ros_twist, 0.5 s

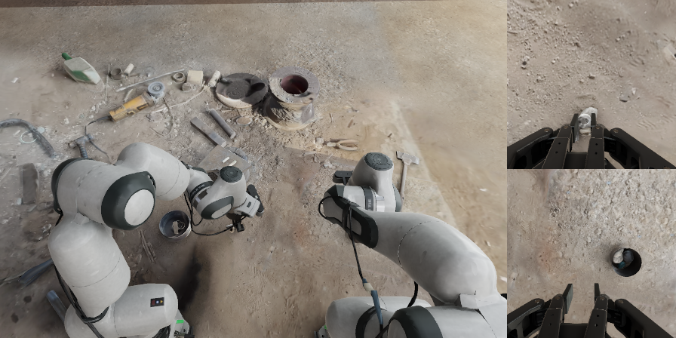R 333 -300 173, -3 3 -100, 0 -100 -3, 34. L 365 81 23, -7 1 -100, -93 -37 6, 21. Camera -95 -26 1170, 53 4 -85, 4 -100 -2

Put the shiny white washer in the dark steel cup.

right_twist: {linear: {x: 0.000, y: 0.000, z: 0.000}, angular: {x: 0.00, y: 0.00, z: 0.00}}
right_gripper: {position: 0.035}
left_twist: {linear: {x: 0.000, y: 0.028, z: 0.117}, angular: {x: 0.00, y: 0.00, z: 0.00}}
left_gripper: {position: 0.000}
